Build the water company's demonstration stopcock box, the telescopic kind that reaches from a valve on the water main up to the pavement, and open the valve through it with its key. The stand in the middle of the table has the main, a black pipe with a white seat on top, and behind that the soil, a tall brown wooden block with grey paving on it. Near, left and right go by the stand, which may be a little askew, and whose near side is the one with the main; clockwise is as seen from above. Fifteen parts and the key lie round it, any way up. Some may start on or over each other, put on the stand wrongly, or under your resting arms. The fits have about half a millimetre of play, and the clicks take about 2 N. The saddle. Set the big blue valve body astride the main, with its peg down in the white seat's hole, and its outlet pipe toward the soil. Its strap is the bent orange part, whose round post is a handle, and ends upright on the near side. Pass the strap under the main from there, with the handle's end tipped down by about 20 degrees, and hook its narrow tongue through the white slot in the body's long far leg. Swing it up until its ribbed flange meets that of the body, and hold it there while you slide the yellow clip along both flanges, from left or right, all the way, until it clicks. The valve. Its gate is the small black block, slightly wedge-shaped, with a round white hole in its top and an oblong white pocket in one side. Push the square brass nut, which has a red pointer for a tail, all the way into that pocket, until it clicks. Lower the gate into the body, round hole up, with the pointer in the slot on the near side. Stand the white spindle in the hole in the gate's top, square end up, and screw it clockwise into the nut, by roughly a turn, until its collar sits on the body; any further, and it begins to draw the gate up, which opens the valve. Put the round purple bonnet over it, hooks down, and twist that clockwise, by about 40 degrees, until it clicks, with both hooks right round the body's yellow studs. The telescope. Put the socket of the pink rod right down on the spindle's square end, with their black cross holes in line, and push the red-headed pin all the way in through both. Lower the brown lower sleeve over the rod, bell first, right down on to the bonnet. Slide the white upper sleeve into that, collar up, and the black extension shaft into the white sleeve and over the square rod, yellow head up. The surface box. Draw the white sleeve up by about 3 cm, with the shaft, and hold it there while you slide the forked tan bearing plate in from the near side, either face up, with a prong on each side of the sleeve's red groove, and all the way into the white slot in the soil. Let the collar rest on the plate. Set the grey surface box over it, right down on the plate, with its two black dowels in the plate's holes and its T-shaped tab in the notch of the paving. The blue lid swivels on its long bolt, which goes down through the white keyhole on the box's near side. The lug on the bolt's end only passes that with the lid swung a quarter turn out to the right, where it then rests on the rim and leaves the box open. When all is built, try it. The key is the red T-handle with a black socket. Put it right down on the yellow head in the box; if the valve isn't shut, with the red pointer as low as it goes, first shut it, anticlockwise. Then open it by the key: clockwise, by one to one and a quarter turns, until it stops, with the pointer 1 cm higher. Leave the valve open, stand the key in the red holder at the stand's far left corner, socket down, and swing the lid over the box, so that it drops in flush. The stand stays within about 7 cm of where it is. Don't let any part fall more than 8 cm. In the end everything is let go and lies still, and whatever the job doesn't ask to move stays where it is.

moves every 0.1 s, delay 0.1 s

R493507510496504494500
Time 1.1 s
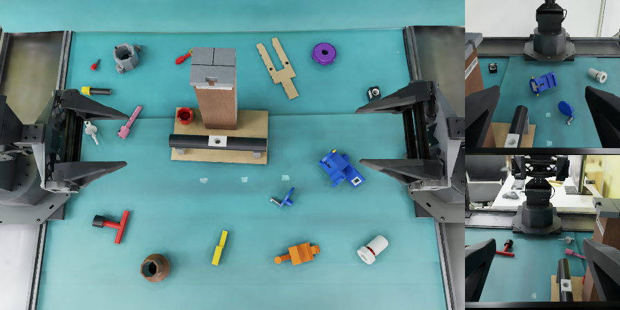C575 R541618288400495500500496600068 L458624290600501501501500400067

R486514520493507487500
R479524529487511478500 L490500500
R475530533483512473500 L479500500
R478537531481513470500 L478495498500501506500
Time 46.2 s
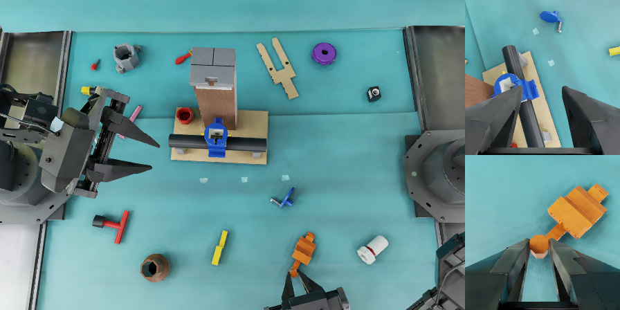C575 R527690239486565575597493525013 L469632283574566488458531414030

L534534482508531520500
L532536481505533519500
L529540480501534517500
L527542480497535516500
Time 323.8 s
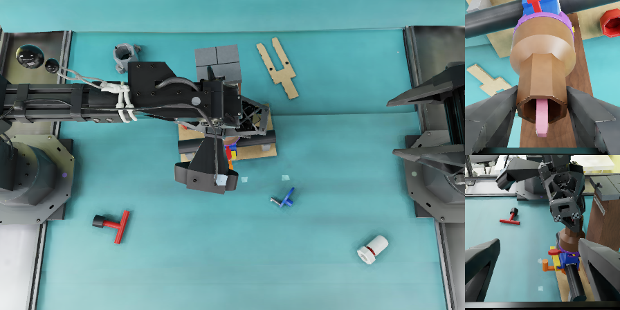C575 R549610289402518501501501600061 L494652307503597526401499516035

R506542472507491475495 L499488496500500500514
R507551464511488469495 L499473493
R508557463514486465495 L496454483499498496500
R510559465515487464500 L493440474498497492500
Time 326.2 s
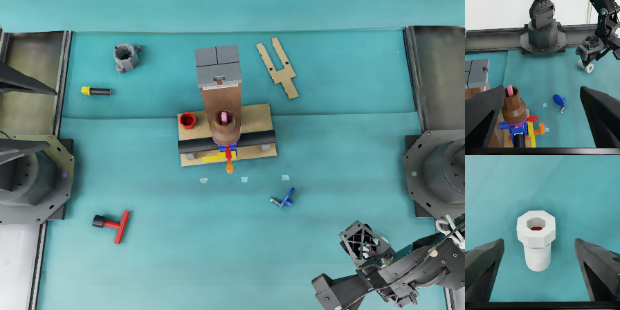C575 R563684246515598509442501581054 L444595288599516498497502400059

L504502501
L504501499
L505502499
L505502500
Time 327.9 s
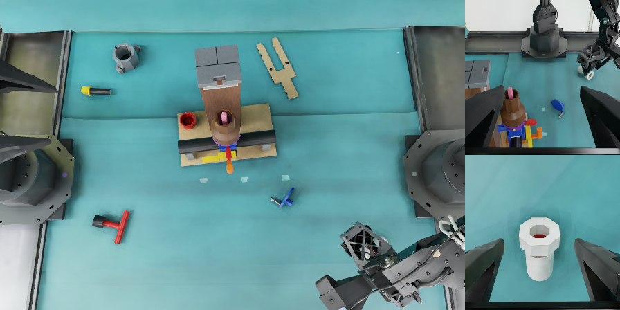C575 R564688246512599508440500580054 L445595288599514499499499400059

R507516506502501498500
R506514506502501498500
R505510504
R504506503501500498500
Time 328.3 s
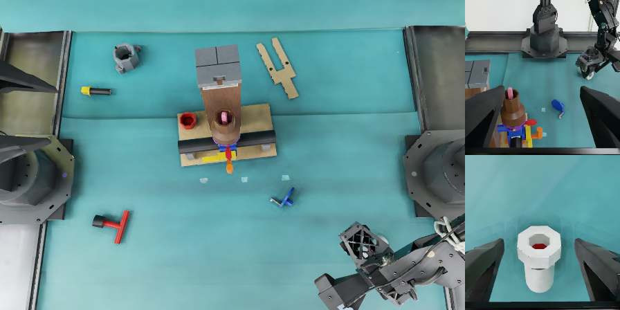C575 R564691246512599508441500580054 L445595288599514499499499400059

R504505503
R504505503
R504505503
R504506504
R504505504
R503505503
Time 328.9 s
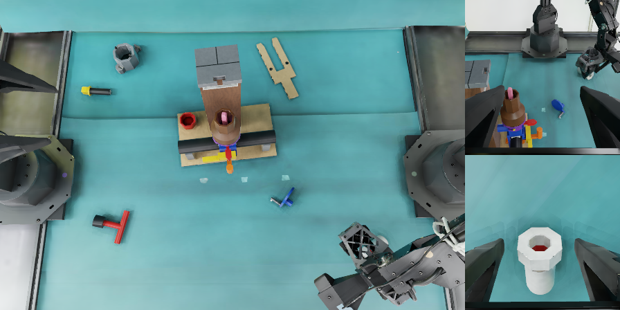C575 R565692246512599509441500581054 L445595288599514499499499400059

R502503503
R503503503
R501501502
hold
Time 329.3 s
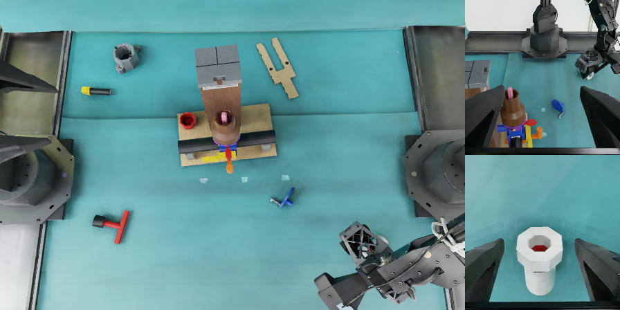C575 R565693247513599509441500580054 L445595288599514499499499400059

hold
R500500500500500500460
R500500500500500500460
R500500500500500500460
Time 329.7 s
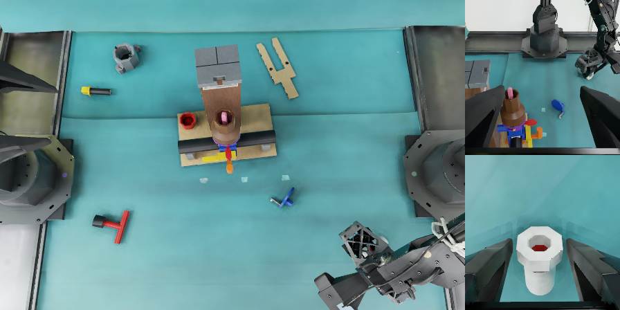C575 R565693247513599509440500580037 L445595288599514499499499400059

R500500500500500500468
R501500500500500500468
R500500500500500500468
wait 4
R497488502500501502490
R494475504500503503490
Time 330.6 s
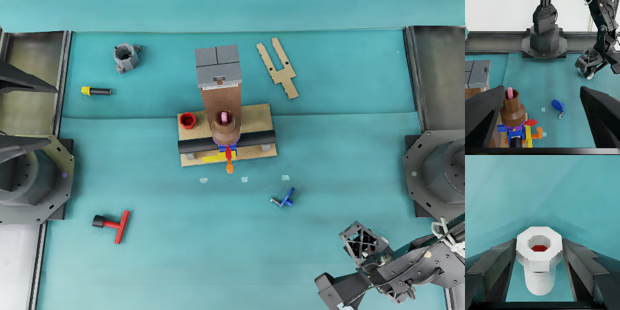C575 R566693247513599509440500580033 L445595288599514499499499400059

R477463517500509513490
R460456527500515523490
R448452535499519530490
R447452538499520531490
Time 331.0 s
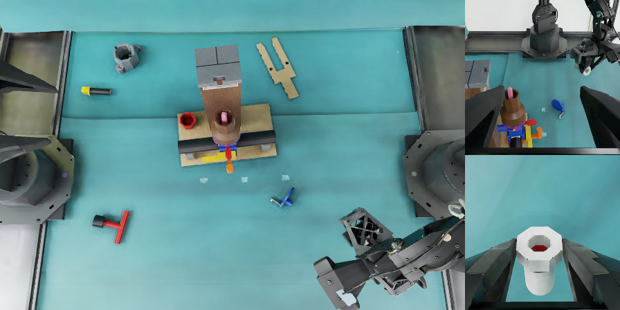C575 R558681253498600510451491586033 L445595288599514499499499400059

R448452540500521531490
R449452541501520531490
R449451541501519532490
R446448540500520532490
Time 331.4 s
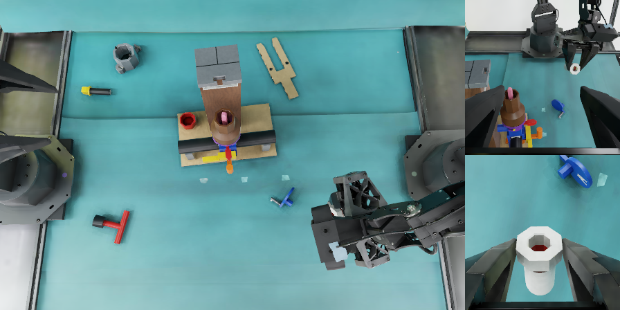C575 R541667267467593515480477595033 L445595288599514499499499400059

R445446539500520533490
R445444540500519533490
R447444540501518533490
R447442541501519533490
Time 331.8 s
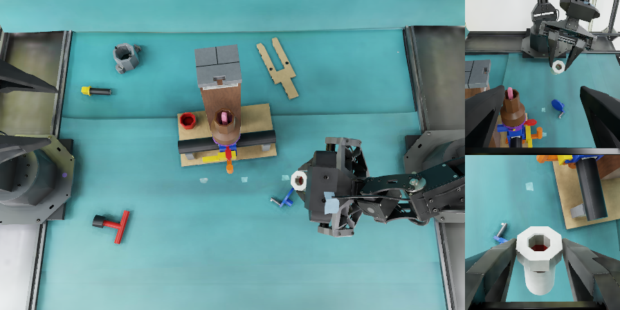C575 R524652281441576528514476596033 L445595288599514499499499400059

R447442541501519532490
R447443540502518532490
R449445540502518531490
R451446539503518530490
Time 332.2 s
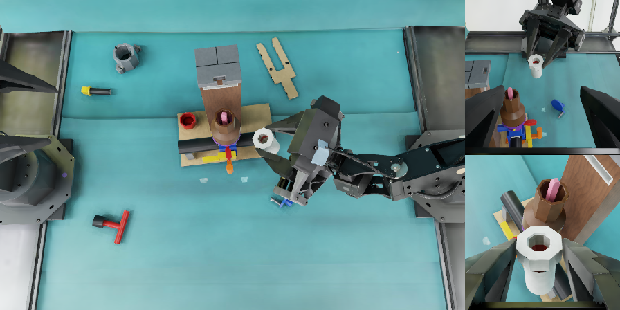C575 R507636296426550544545487589033 L445595288599514499499499400059

R460456533503515525490
R468466527503512521490
R480484517503507513490
R490496508503503507490
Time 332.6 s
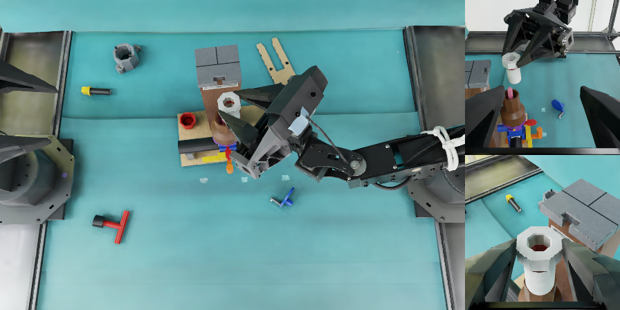C575 R494626306424530558561500579033 L445595288599514499499499400059

R495500503502501504490
R498502502
R499500502
R499498503
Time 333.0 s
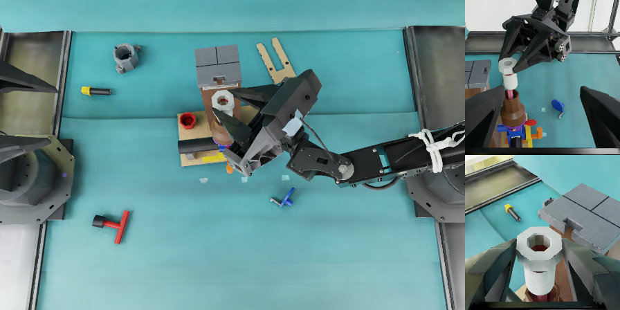C575 R492627307424527559562501579033 L445595288599514499499499400059

R499495503
R499494502
R500494502
R500496502
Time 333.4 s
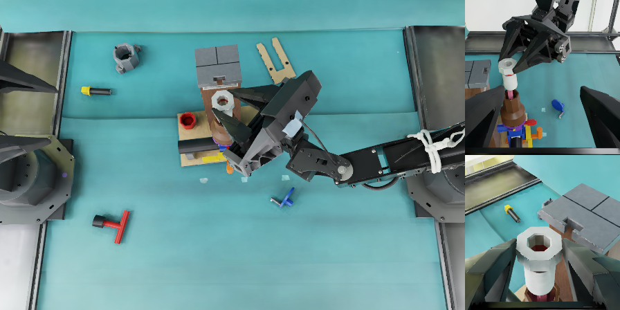C575 R492627307424526560562501579033 L445595288599514499499499400059

R500497501
R500498501
R499497500
R499497500
R500498500
R500497500
R499498499
R499500500
R499501502
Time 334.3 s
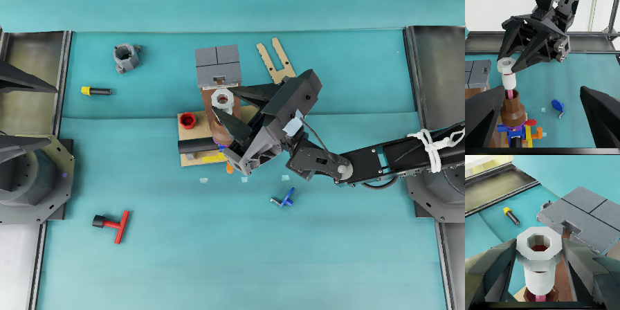C575 R492627307424525560562501578033 L445595288599514499499499400059

R499503501
R500502501
R500503500
R500502500
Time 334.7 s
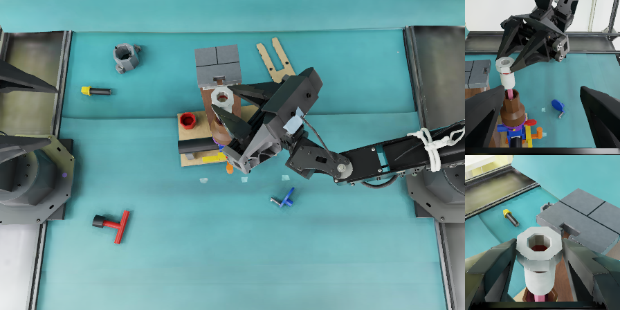C575 R492626308424525560563502578033 L445595288599514499499499400059

R500504500
R500504500
R500506500
R500508500
R501510500
R501510500
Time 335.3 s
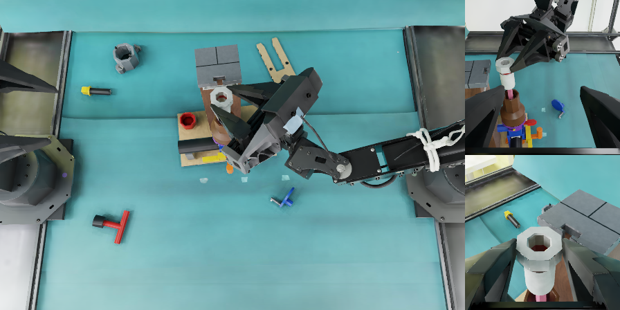C575 R492626308424524560563503578033 L445595288599514499499499400059

R501512500
R502515500
R502516499
R502515500
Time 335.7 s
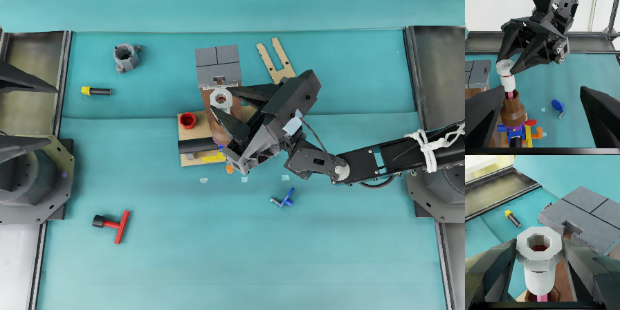C575 R492628308424524560562503578033 L445595288599514499499499400059

R502513499501499499490
R502510500
R503510501
R502512501
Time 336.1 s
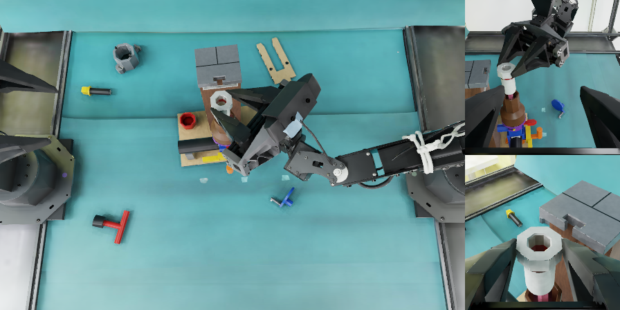C575 R492629308423523560562504578033 L445595288599514499499499400059

R502511500
R502513500
R502512500
R502512500
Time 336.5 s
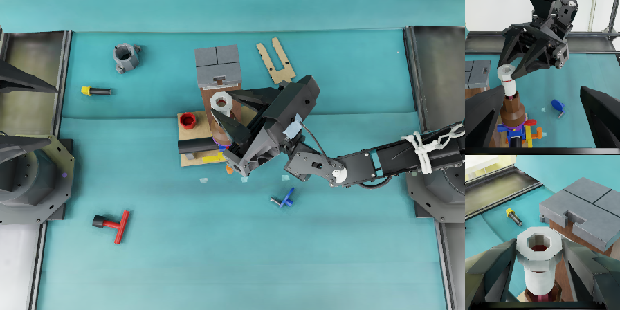C575 R492631308423523560562504579033 L445595288599514499499499400059

R502512500
R502515501
R503516501
R503515501
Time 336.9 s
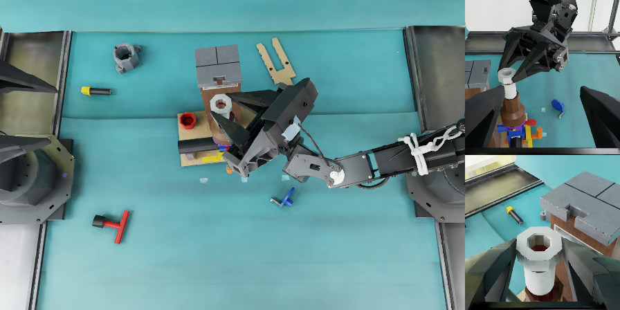C575 R491633308423523559562504579033 L445595288599514499499499400059

R503514501
R503517501500501497490
R503520501500500497490
R503520500500500496490
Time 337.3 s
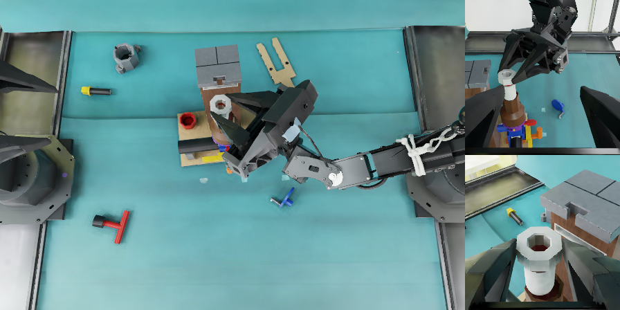C575 R491633308422521559562504579033 L445595288599514499499499400059

R504523501500500495490
R504525501500501495490
R500500500500500500490
R500500500
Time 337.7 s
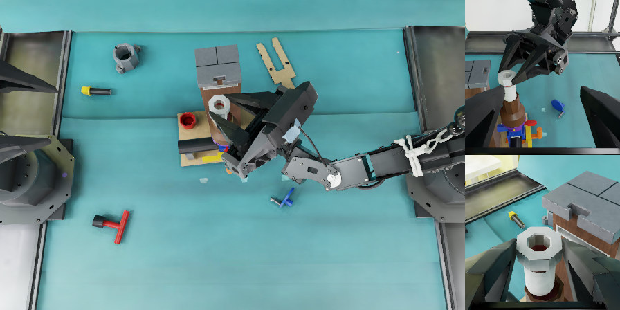C575 R491633308422519560561505579033 L445595288599514499499499400059

R501503501
R501503500
R501498500500500500490
R501492500
R501490500
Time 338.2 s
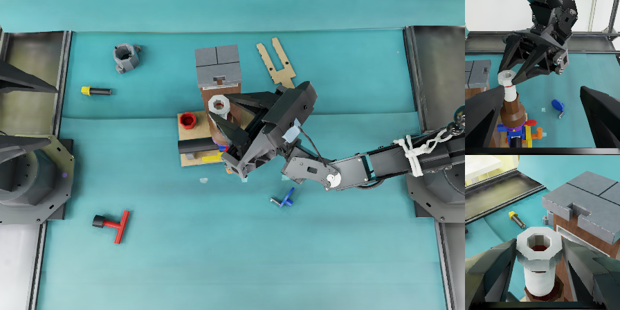C575 R490633308422520559561505579033 L445595288599514499499499400059

R501488500
R503488501500501500490
R505489501500501498490
R506489501500501497490
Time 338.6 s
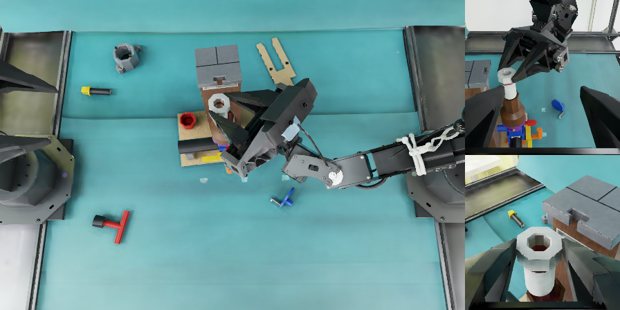C575 R491631308423522560562504579033 L445595288599514499499499400059

R507489501500501497490
R505495501
R503499500
R502499499
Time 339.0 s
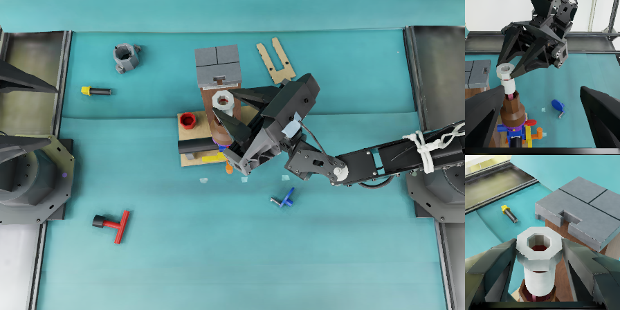C575 R492630308424524560563501578033 L445595288599514499499499400059

R502499500
hold
hold
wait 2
R502500499
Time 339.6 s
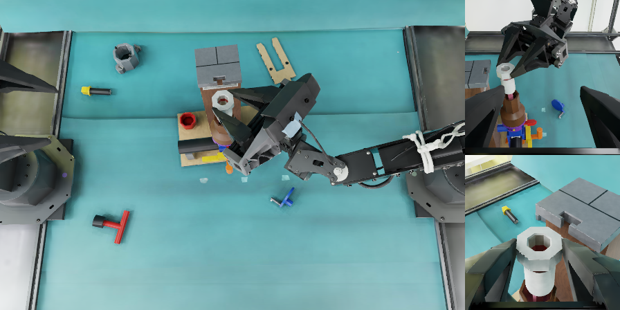C575 R492630308424524560562501578033 L445595288599514499499499400059

hold
hold
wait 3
R500502498
R499505496501499500490
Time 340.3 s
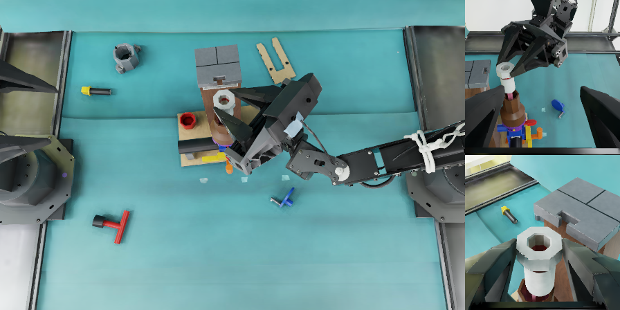C575 R493630308424524561563502578033 L445595288599514499499499400059

R499506495
R498506494501498500490
R498508496502499501490
R498510497
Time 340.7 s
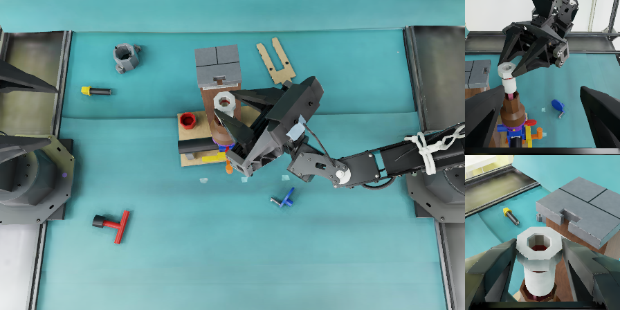C575 R493630308423522560562502578033 L445595288599514499499499400059

R497511497
R498509499
R498506502
R499506502
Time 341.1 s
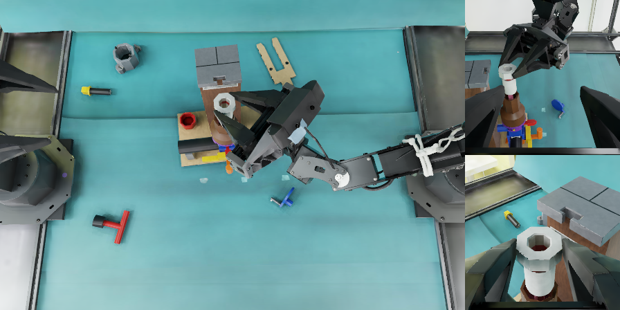C575 R493631307423520560562502579033 L445595288599514499499499400059

R498506500
R499506501
R499505501
R499506501
R499505502
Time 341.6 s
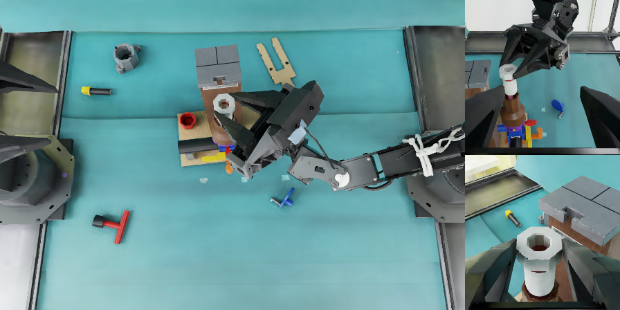C575 R493631307422520560561502579033 L445595288599514499499499400059

R499504502
R499503500
hold
hold
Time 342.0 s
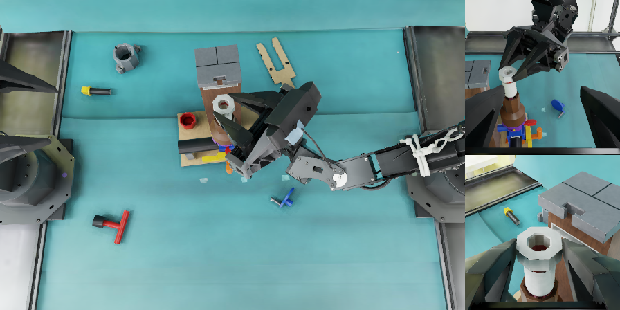C575 R492632307423521560561501579033 L445595288599514499499499400059

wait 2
R500502501
R500505502499501499490
R501505503
R500504502
R500504500
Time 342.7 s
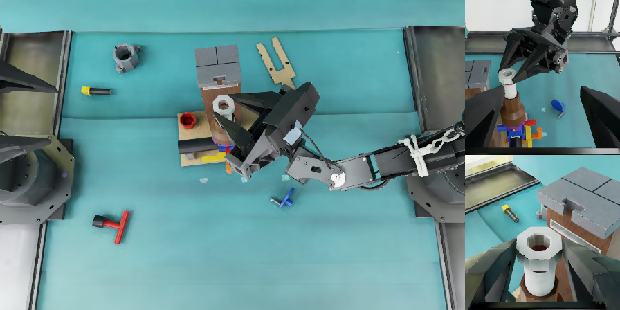C575 R492633308423522560562501579033 L445595288599514499499499400059

R500507498
R499508497
R499506496
R500506496
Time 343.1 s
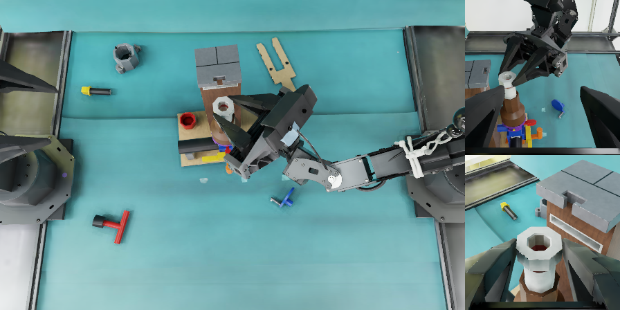C575 R492636308424522561563501578033 L445595288599514499499499400059

R500507496
R500509496
R501507497
R500506497
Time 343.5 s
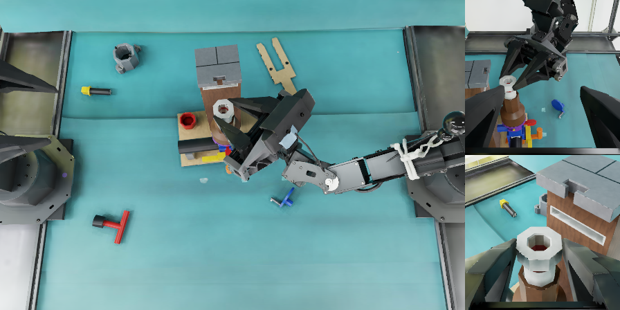C575 R492638308424522561563501578033 L445595288599514499499499400059

R500507497
R500509497
R501506497
R501506497
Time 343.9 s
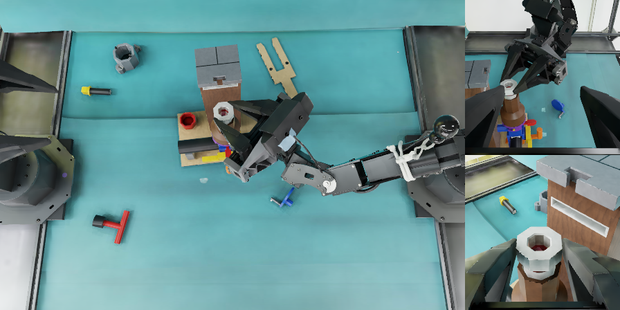C575 R492641308424522561563501578033 L445595288599514499499499400059

R501508497
R500508497
R500507497
R500506497
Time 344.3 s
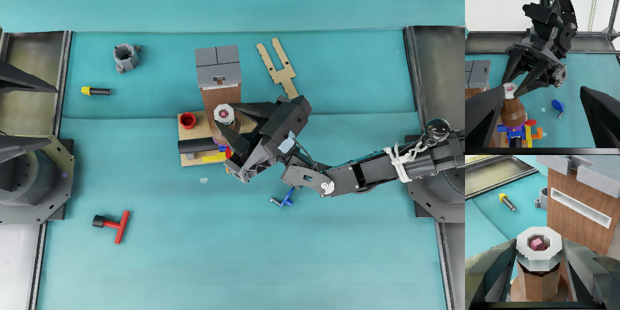C575 R492643308424522561563501578033 L445595288599514499499499400059

R500503497
R501502497
R501502499
R501500500
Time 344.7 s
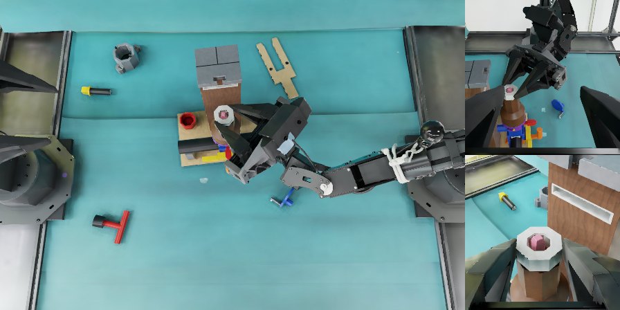C575 R492644308424522561563501578033 L445595288599514499499499400059

hold
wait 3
R501500500500500501518 L494510509492495502491
R501500500499500501518 L488518517484490503491
R511498491500500500515 L482533529475482504486
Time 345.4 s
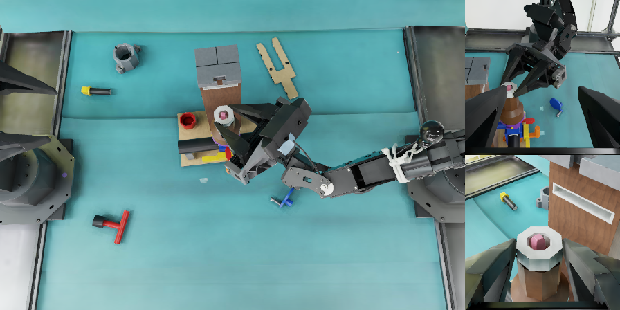C575 R492644308423522560562501578041 L444596289599515501502494400054

R522494483 L478541536470477504490
R535484478498499496500 L477546537468474504486
R542471477497498492500 L476546537468473503490
R544464482494495490500 L477547534468473501495
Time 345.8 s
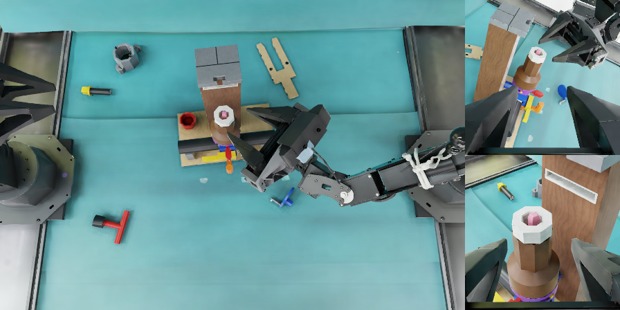C575 R501642303425526560562499578050 L437609302595523522530460413036

R544464486491492489500 L478547533469472500500
R543464488490488491507 L479548533470472500500
R541464487489486493507 L479547532470472500500
R540465487490483497508 L478546530470471500500
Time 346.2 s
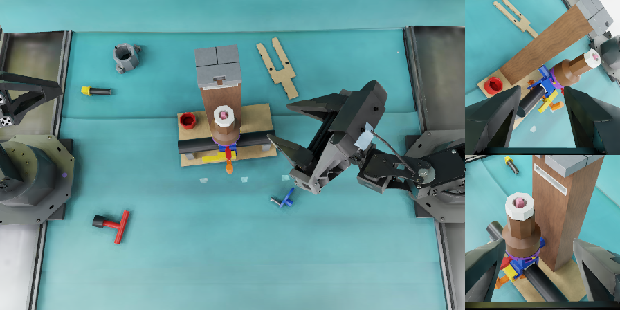C575 R517629298423541549553497585054 L429625313582536544555433450033

R540465488490481500500 L478546529470470500500
R540464489493481504500 L481546527469471501500
R539463489495481507500 L483546525469472502500
R538463488498481511500 L483545523470473504500
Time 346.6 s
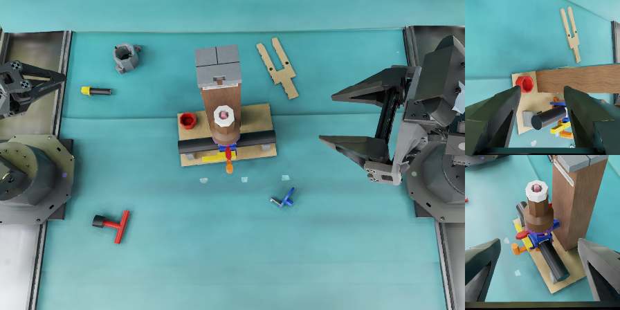C575 R532616295414544526531505595060 L421640324564554555563423503033

R537463488500481513500 L483545523470473506500
R535464489502484516500 L482543522469472506500
R533466490503487518500 L482541521469473506500
R525472491503491516500 L482536521470472505500
